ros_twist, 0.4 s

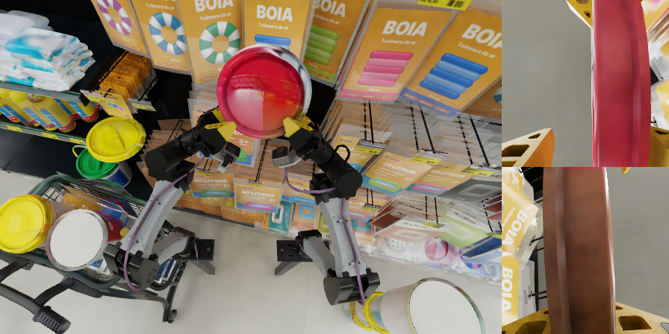R 183 -91 1422, 31 73 61, -92 8 37, 21. L 181 34 1420, 12 -83 55, 93 -11 -36, 55. Camera -172 2 1838, 49 -2 -87, 1 -100 2

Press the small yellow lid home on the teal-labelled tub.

right_twist: {linear: {x: 0.000, y: 0.000, z: 0.000}, angular: {x: 0.00, y: 0.00, z: 0.00}}
right_gripper: {position: 0.000}
left_twist: {linear: {x: 0.003, y: 0.001, z: -0.003}, angular: {x: 0.01, y: 0.00, z: 0.00}}
left_gripper: {position: 0.021}
